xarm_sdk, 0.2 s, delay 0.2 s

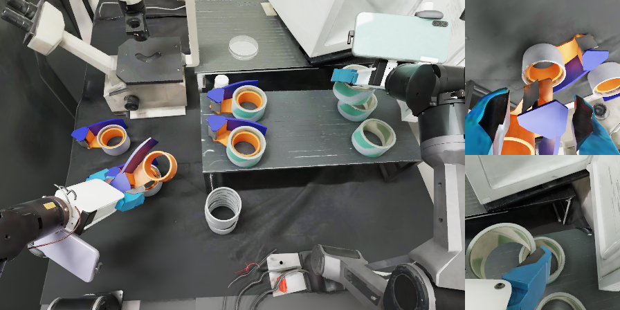R 373 -401 283, 69 -32 -65, -35 -93 9, 94. L 251 174 130, 49 -25 -83, 59 80 11, 57. Camera -3 5 714, 45 -14 -88, -18 -98 7
right.set_servo_cartesian([372.8, -400.6, 283.3, 172.5, -48.9, -15.2])
right.set_gripper_position(587)
left.set_servo_cartesian([251.1, 174.4, 130.1, 172.5, 32.8, 139.7])
left.set_gripper_position(356)

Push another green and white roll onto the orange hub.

right.set_servo_cartesian([340.7, -265.9, 292.3, 161.6, -48.1, 20.0])
right.set_gripper_position(383)
left.set_servo_cartesian([251.1, 174.5, 130.1, 172.5, 32.8, 139.7])
left.set_gripper_position(149)
